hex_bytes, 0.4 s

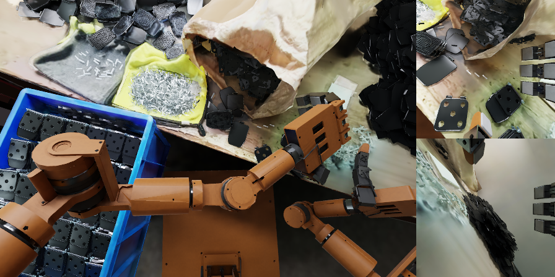R 499 533 58, 0 38 93, -100 -1 0, 114, tips -129 -30 147, -227 -163 110, -205 -195 107, -177 -221 95. L 252 582 101, -43 89 13, 21 -4 98, 90, tips -131 48 138, -181 149 123, -157 179 123, -129 202 111. Camera 636, 1 98 17, 100 -1 0

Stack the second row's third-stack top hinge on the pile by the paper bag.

800800800800800800000800800800800800800800800800800800800ABA4028457C77EA84F5097FA80C7F78487C38198497BE8198437BE817
